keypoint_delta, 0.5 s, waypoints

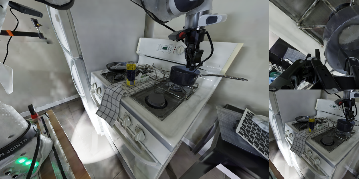R 297 126 443, 23 97 -3, 13 0 99, 38. Camera 282, 2 53 85, 100 -4 0

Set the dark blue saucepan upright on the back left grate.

R511549499501500499501500499
